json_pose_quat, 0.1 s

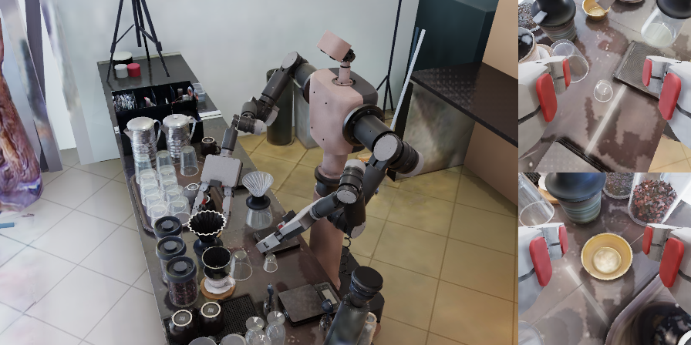R 582 98 78, 45 57 -69, 75 -66 -5, 106. L 416 326 144, 32 -56 -77, -87 -50 -1, 106. Camera 883 1471 1266, -29 -77 -56, -94 35 0
{"right": {"position": [0.582, 0.098, 0.078], "rotation": [0.185, -0.842, -0.368, -0.349], "gripper": 0.106}, "left": {"position": [0.416, 0.326, 0.144], "rotation": [0.169, 0.812, -0.472, 0.298], "gripper": 0.106}}

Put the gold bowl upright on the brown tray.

{"right": {"position": [0.581, 0.098, 0.076], "rotation": [0.184, -0.844, -0.366, -0.347]}, "left": {"position": [0.416, 0.326, 0.145]}}
